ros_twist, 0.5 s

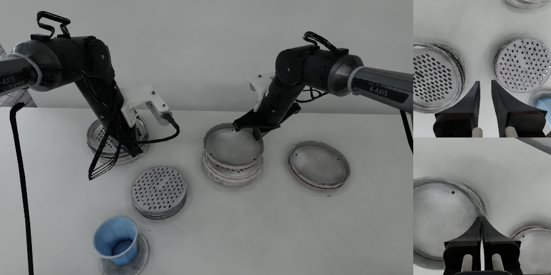R 449 -94 81, 23 11 -97, 41 -91 0, 2. L 383 197 99, 9 -13 -99, -84 -54 0, 16. Camera 23 48 496, 70 -3 -71, -1 -100 3

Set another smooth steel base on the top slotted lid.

right_twist: {linear: {x: 0.001, y: -0.001, z: -0.018}, angular: {x: 0.00, y: 0.00, z: 0.00}}
right_gripper: {position: 0.000}
left_twist: {linear: {x: 0.000, y: 0.000, z: 0.000}, angular: {x: 0.00, y: 0.00, z: 0.00}}
left_gripper: {position: 0.016}
